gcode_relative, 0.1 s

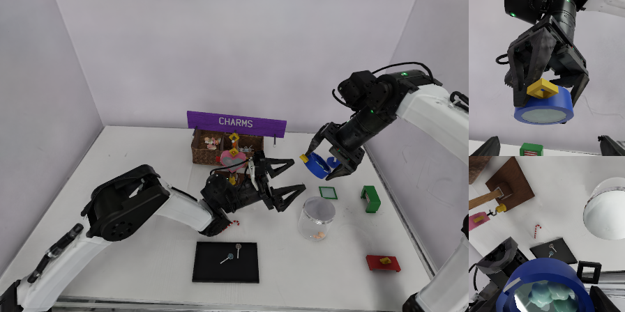R 304 -214 254, 10 46 -89, -54 -72 -43, 68. L 292 -158 228, 14 -89 43, -99 -15 2, 84. Camera -163 -11 691, 75 0 -67, 2 -100 2

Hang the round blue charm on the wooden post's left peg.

T1 G91 G1 X0.0 Y0.0 Z0.0 A0.0 B0.0 C0.0 S54.5
T2 G91 G1 X1.3 Y-6.2 Z2.5 A0.2 B0.1 C0.1 S84.0
